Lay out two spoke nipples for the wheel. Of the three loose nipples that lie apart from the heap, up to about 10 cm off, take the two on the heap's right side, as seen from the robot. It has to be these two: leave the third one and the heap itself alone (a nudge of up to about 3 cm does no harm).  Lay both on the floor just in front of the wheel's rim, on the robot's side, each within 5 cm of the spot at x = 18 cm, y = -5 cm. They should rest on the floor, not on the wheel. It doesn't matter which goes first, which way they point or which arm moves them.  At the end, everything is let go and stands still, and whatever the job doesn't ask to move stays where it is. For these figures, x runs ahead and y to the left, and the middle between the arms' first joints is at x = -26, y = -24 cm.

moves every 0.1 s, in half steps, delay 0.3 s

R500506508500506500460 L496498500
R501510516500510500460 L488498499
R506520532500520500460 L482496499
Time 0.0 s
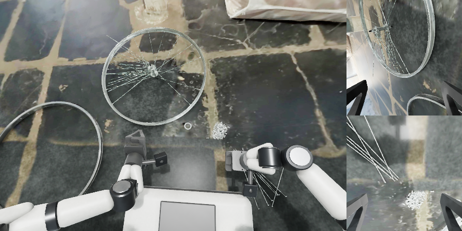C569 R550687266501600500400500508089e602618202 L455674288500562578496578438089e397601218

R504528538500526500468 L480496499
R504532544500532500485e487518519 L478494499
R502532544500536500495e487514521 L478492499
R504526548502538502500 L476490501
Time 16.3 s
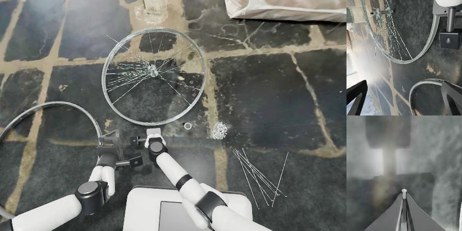C569 R457735300481597514491484598004e517647230 L436667286500562578496578438089e395579207

R502496498
R502490496
R501488490
R522484493
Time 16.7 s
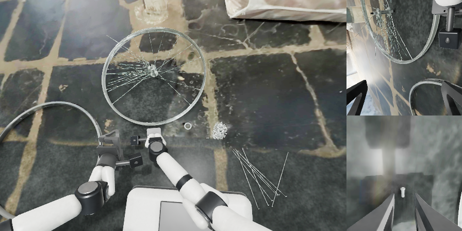C569 R458734301480597515491483598024e517648230 L436667286500562578496578438089e395579207

R542482492496504498500
R568490494496510494500
R576496492494514494500
R570498492494514496500
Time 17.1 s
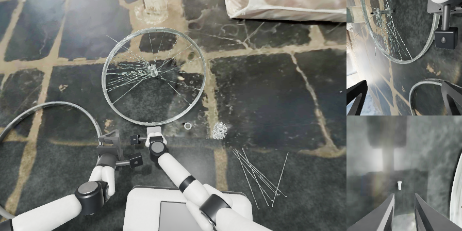C569 R458730301479597516491482598024e520650229 L436667286500562578496578438089e395579207

R568498494494514496500
R570500494494516496500
R574500496494518496500
R580502498492522496500
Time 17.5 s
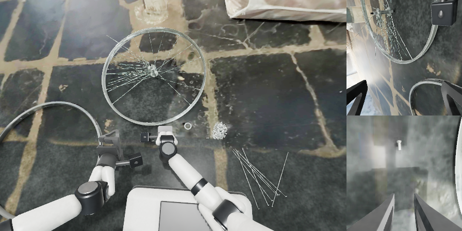C569 R473728301483598514500485599024e530654225 L436667286500562578496578438089e395579207

R580502496492522496500
R576502496492522496500
R574502496492522496500
R576502496492524496500
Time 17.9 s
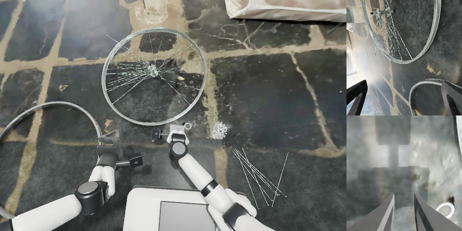C569 R487727301487598513512488599024e538656222 L436667286500562578496578438089e395579207

R574502496492522496500
R574504496492522496500
R574504496492522496500
R574502498492524498500
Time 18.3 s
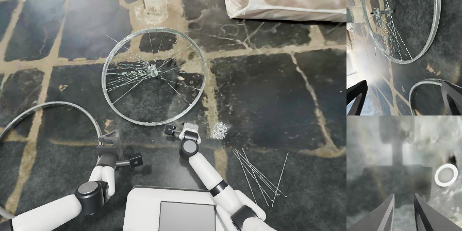C569 R502726302492599511527492596024e543656221 L436667286500562578496578438089e395579207

R574504498492522498500
R574504500492522496500
R572504498492522496500
R572504500494520498500
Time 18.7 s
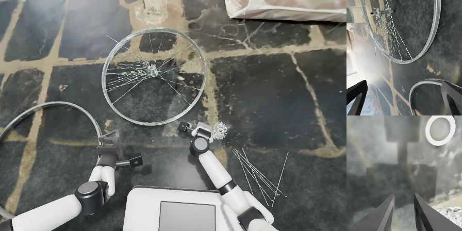C569 R517727302495600507541496591024e548656220 L436667286500562578496578438089e395579207

R576508498494518498500
R574508496494518496500
R542506496494510498500
R534506498496508500500
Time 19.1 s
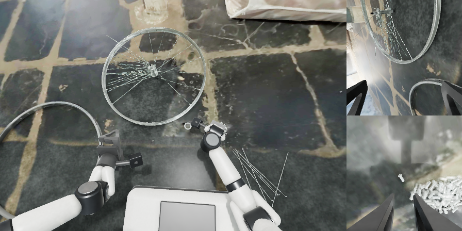C569 R532727303497600504553498585024e551655220 L436667286500562578496578438089e395579207

R534508498496508500500
R544510500496510498500
R534508498498506500500
R524504501498504500500
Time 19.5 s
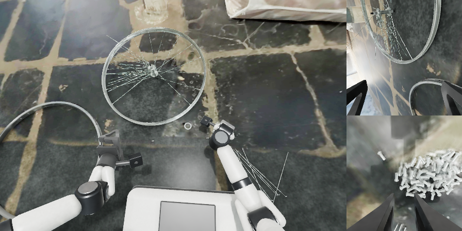C569 R541728303499600502559499580024e554655221 L436667286500562578496578438089e395579207

R514504499
R510506501
R512506501
R514506503
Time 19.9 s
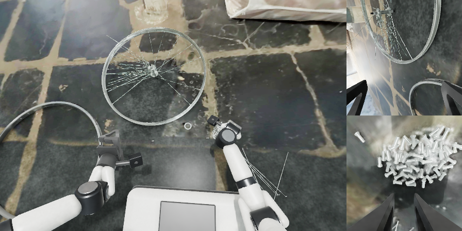C569 R548729303500600500563500578024e555654221 L436667286500562578496578438089e395579207

R510506503
R512506501
R510506503
R510506503
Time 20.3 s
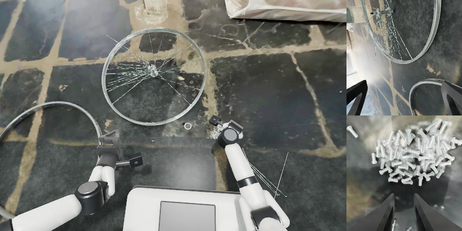C569 R549730303499600499563501578024e555654221 L436667286500562578496578438089e395579207

R508504502
hold
hold
hold
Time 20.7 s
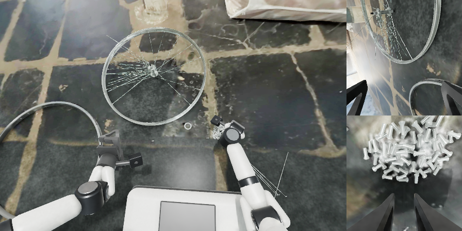C569 R552731303500600499563501578024e556654222 L436667286500562578496578438089e395579207

hold
hold
hold
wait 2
R498504498
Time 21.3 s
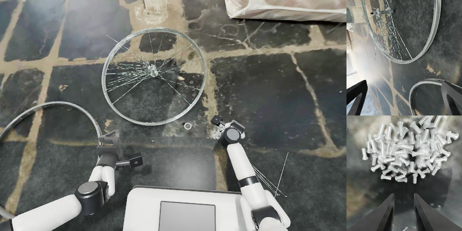C569 R552731303500600500563501578024e556654222 L436667286500562578496578438089e395579207

R494508498
R492510496
R488508497
R486506501
R486508503
R486510503
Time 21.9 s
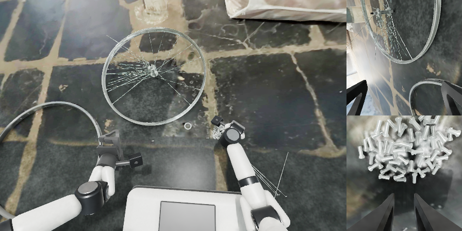C569 R552732303501600500563500578024e555654222 L436667286500562578496578438089e395579207

R486508505
R486506507
R488502509
R490502509
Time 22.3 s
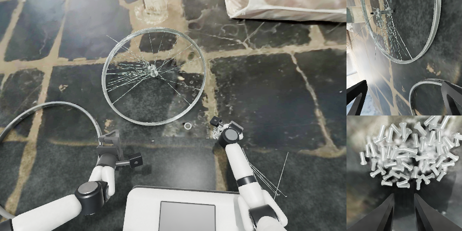C569 R551734303501600499563500578024e554654222 L436667286500562578496578438089e395579207

R492502504
R492502502
R492502502
R492504502
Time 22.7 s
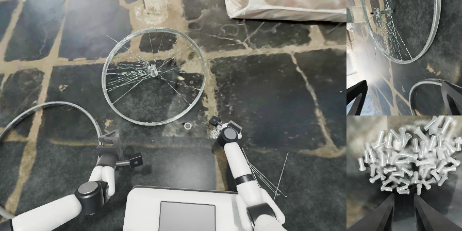C569 R550735304500600499563500578024e552654224 L436667286500562578496578438089e395579207

R492504502
R492502500
R492504498
R500500500
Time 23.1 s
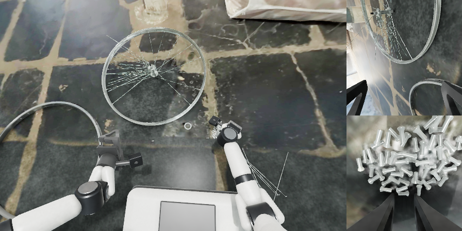C569 R550736304501600499563500578024e552654224 L436667286500562578496578438089e395579207

R500500500
hold
hold
hold
R498502498
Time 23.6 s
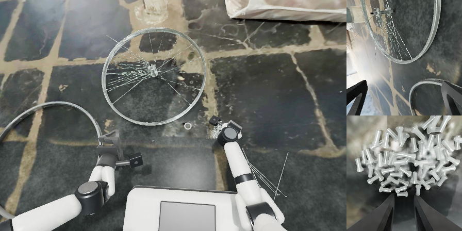C569 R550736304500600500563500578024e552654224 L436667286500562578496578438089e395579207

R494502500
R494502502
R496500502
R496500500
R494500502
R496500502
R496500500
R496500500
R496500500
R496500502
R496500500
R496500500500500500495
R498500500500500498495
R500500500500500498495
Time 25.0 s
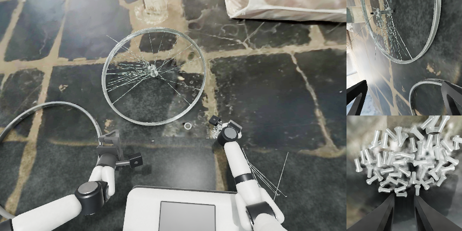C569 R550736305500600500563500578024e552653224 L436667286500562578496578438089e395579207

R500500500500500500495
R500500500500500500495
R502500500500502500495
R502500500500500500495
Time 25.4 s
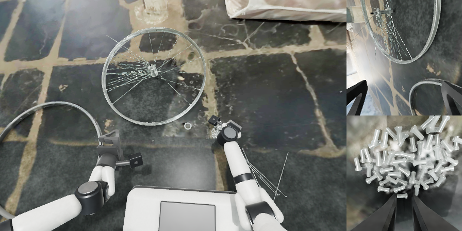C569 R550736305500600500563500578017e551653224 L436667286500562578496578438089e395579207

R500500500500500500495
R500500500500500500495
R500500500500500500495
R500500500500500500495
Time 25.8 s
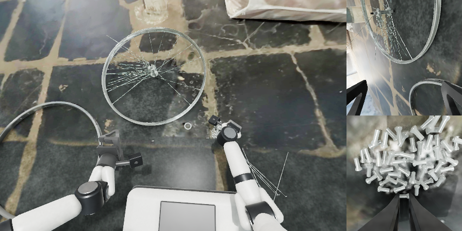C569 R550736305500600500563500578011e551653225 L436667286500562578496578438089e395579207

R500500500500500500508
hold
hold
hold
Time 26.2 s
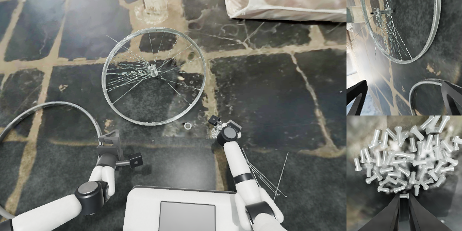C569 R550736305500600500563500578011e551653225 L436667286500562578496578438089e395579207

R506496496
R510494491
R513486487
R513482485
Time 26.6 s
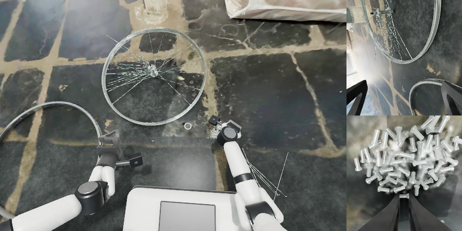C569 R550736305500600500563500578011e551653225 L436667286500562578496578438089e395579207

R497478474
R482476461498498500500
R456484458500490502500
R444492465500488502500
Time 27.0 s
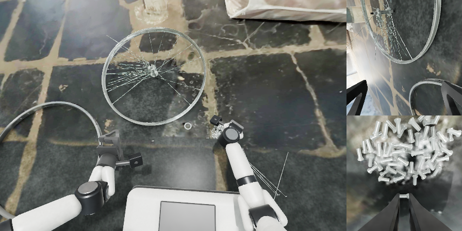C569 R551732304500600501563499578011e554654222 L436667286500562578496578438089e395579207

R443494475500490502500
R437494489502488502500
R434492499504486502500
R422492504506484504500
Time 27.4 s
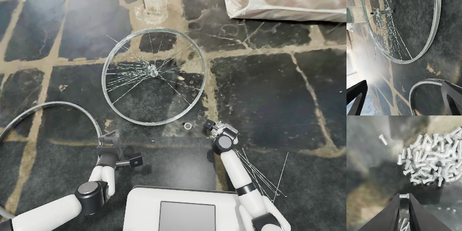C569 R542729298499600502558499581011e556656216 L436667286500562578496578438089e395579207

R450494507504490504500
R452496506504490502500
R440496509506484502500
R418494510508480504500
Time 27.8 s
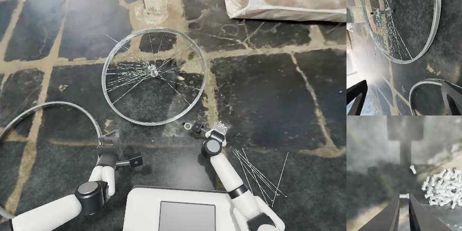C569 R529728297497600504551498586011e553657216 L436667286500562578496578438089e395579207

R448494509506488504500
R454498506504488502500
R442500507506484502500
R420498508508480504500
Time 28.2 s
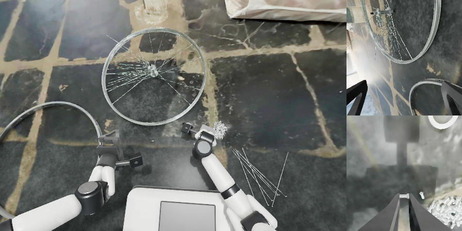C569 R517727299495600508543495590011e549657217 L436667286500562578496578438089e395579207

R446494509506488504500
R452498508504488502500
R442502507506484502500
R420500508508480504500
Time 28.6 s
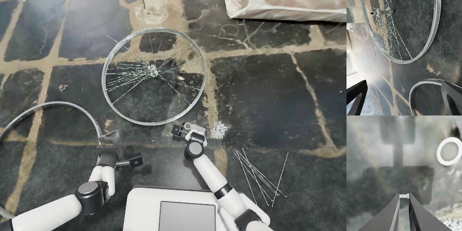C569 R506727300492599511534492594011e545657218 L436667286500562578496578438089e395579207

R444494509506488504500
R450498509504488502500
R442504509506486502500
R420504508506482504500
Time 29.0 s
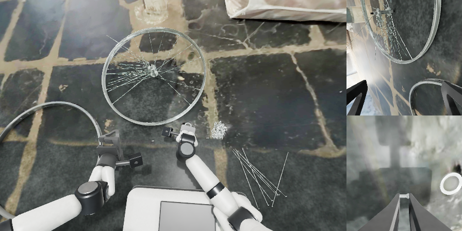C569 R495728301489598514525489596011e540657220 L436667286500562578496578438089e395579207

R413500513506484506500
R421504512506486504500
R431502512506488502500
R450498511504492502500
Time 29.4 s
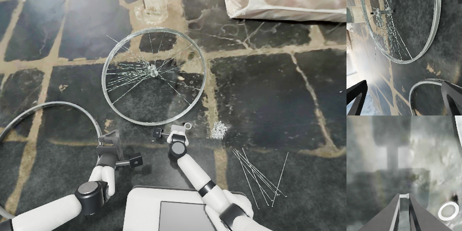C569 R484729302487598515516487598011e533656222 L436667286500562578496578438089e395579207

R460500510
R466506510
R468506508
R472502509
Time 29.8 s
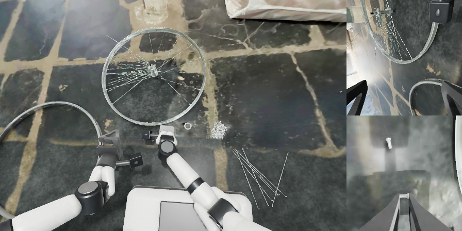C569 R472731303484597516510485598011e526653226 L436667286500562578496578438089e395579207

R477500511
R482498509
R486500507
R490502507
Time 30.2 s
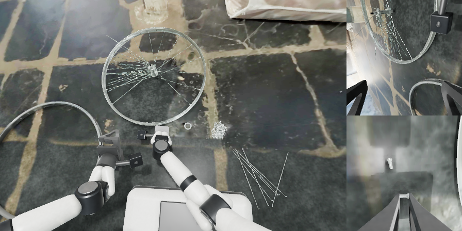C569 R466733303484597516509485598011e519650229 L436667286500562578496578438089e395579207

R494506506
R492504506
R492504506
R492500506
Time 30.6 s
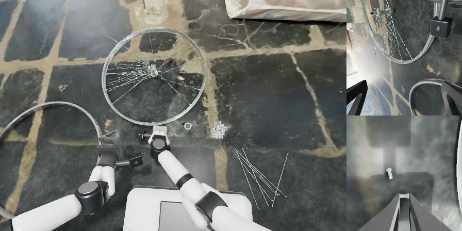C569 R464734304484597517509485598011e516648230 L436667286500562578496578438089e395579207

R496498506
R498498504
R500498504
R500498504
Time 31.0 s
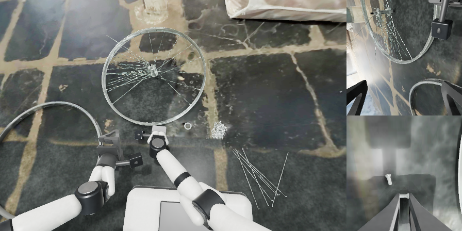C569 R463736304484597517509485598011e515646232 L436667286500562578496578438089e395579207

R500498504
R500498504
hold
hold
hold
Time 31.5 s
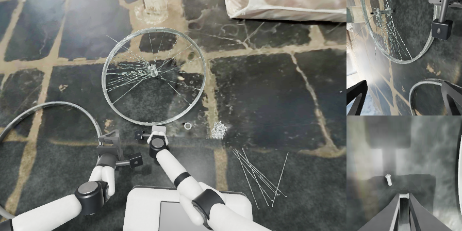C569 R463736304484597517509484598011e514646232 L436667286500562578496578438089e395579207

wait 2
R502500500502498500518
R500498500502498500518
R502498498500500500512
R504500494
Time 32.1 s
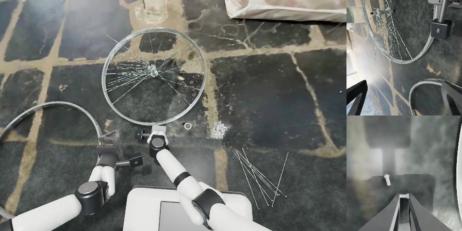C569 R463735304484597517509484598011e514645232 L436667286500562578496578438089e395579207

R506492494
R505490488
R509478488
R511468485
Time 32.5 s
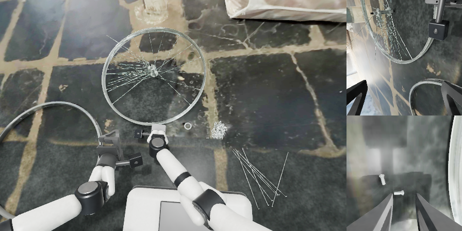C569 R463734306484597519508482598027e515646232 L436667286500562578496578438089e395579207

R519450485
R529440480
R535444480
R535452484
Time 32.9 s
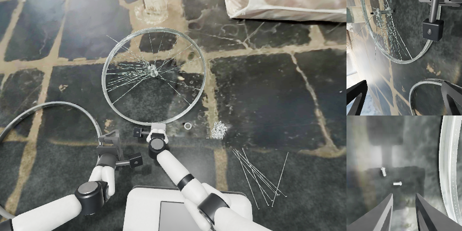C569 R463728306484597519508482598028e519649229 L436667286500562578496578438089e395579207

R525468485
R517480487
R511494489
R507500490
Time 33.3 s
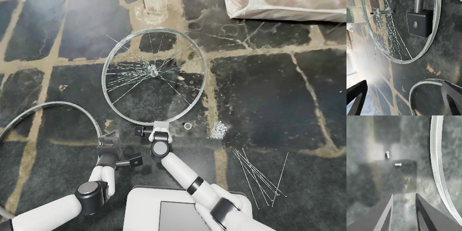C569 R468715303483597519509483598028e528652226 L436667286500562578496578438089e395579207

R501502490
R501502490
R500502492
R499502490
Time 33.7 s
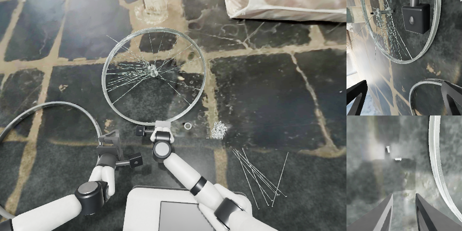C569 R470713303484597519509483598028e531653226 L436667286500562578496578438089e395579207

R502502494
hold
hold
hold
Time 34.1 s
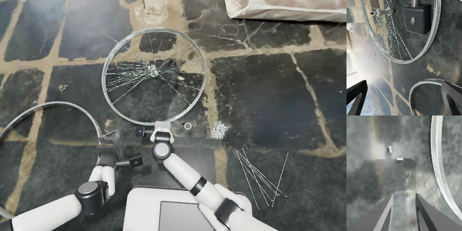C569 R470713302484597518509483598028e531653226 L436667286500562578496578438089e395579207

hold
hold
hold
hold
